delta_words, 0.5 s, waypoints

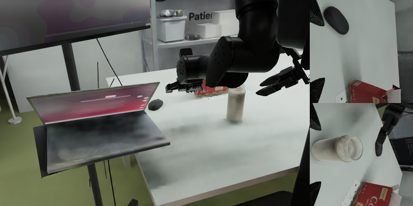R 397 405 949, -71 57 41, 50 0 87, 95. L 99 430 1051, -11 58 81, 99 0 14, 95. Camera 542, -2 42 91, 100 5 0

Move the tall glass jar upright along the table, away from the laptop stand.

R left 11 up 2 near 9 ccw 2
